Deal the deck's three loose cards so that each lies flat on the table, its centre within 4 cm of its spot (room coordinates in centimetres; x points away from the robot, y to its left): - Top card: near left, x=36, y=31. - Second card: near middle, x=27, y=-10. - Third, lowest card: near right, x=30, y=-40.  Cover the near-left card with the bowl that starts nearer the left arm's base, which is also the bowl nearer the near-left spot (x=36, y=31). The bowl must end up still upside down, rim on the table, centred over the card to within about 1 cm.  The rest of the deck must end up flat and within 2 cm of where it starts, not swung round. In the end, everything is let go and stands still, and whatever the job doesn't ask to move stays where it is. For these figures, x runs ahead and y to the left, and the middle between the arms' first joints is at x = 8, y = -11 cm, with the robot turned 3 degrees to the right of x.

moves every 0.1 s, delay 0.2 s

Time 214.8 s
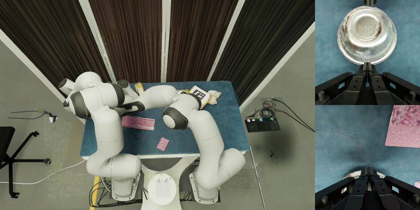C562 R425792394470595499499499400001e531681337 L390791395532595500500500400001e441657336

R472474453502501509499 L528492444500503493499
R472474453502501509499 L529493445501503493499
R472474454503501509499 L529493446501503492499
R472474455503501510499 L529494447501503492499
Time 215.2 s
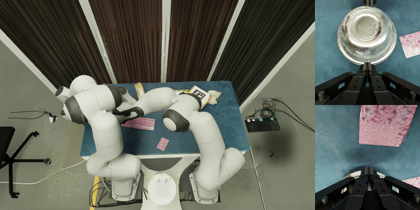C562 R424792380470595498501498400001e531676332 L388791380532595500503499400001e440651329

R472474458503501510499 L529494450501503492499
R473474462503502510499 L530494453501503492499
R473474467503502509499 L530494459501503492499
R473473471503502509499 L530495463501503491499
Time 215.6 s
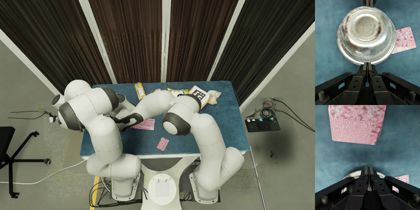C562 R423792367470595497504498400001e530672328 L387790367531595500504499400001e439647322

R473474474503503510499 L530496466501503491499
R473474476502503510499 L529497467501504492499
R472475476502503510499 L529499468501504492499
R472477477502503510499 L529500469501504492499
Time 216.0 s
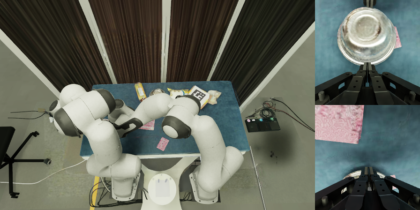C562 R422792359471596497505498400001e528669324 L387790358531595501505499400001e438644317

R472479480503503510499 L529503471501504492499
R472482482503503511499 L528506473501504492499
R473485487503503511499 L529510478501504492499
R473488491503503510499 L529514482501504491499
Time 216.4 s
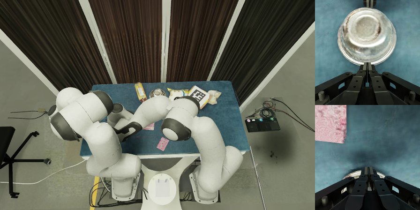C562 R422793352471596496505498400001e527668322 L387791352531595501505499400001e437643314

R475488496502504510499 L528515487501503492499
R475488499502504510499 L525516490500503492499
R482490500502503511499 L515513494500503493499
R490492501502503511499 L505510498499503493499
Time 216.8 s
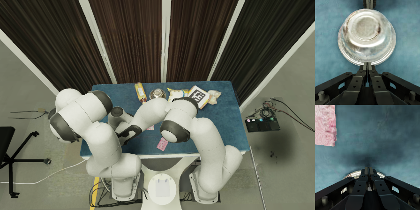C562 R423796349472596497505498400001e526668321 L388793349532595502504500400001e436643314

R499491501502503511499 L494505500499503494499
R510492501501502509499 L485501502500503494499
R511480501501501507499 L482489504500503495499
R513470501500500504499 L476478507501502497499
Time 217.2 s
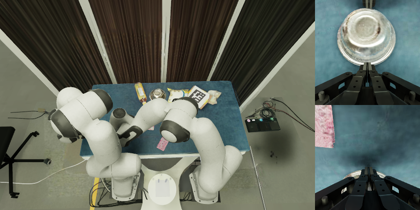C562 R423797349467594499503500400001e526668321 L388794348535594501504500400001e435645317

R516454499 L473462506
R519442497 L472448503
R524438494500499500540 L475439501501499500540
R527438492499499499540 L479435501502499500540
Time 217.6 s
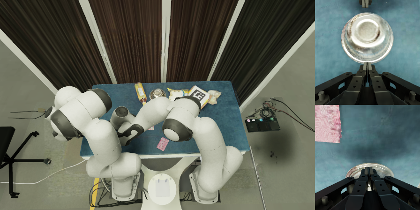C562 R422790352462593500501501400001e529665321 L385790350538593499501498400001e435644316

R527451491499498499540 L484445501503498499540
R526463490499498498540 L488456500503498499540
R523480491500498498540 L490472498502499499540
R520492491499498498540 L491483497500499500540
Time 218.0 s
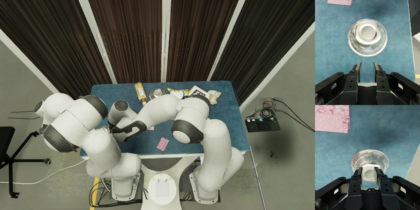C562 R424774352461592500500501400027e536656316 L381776350538593500501499400028e435640304

R518498491499498499540 L491490497499499500540
R516500492499498499535 L491493496499499501534
R515499493499498499526 L490493496499499501525
R514498494499499500517 L490493496499500501516
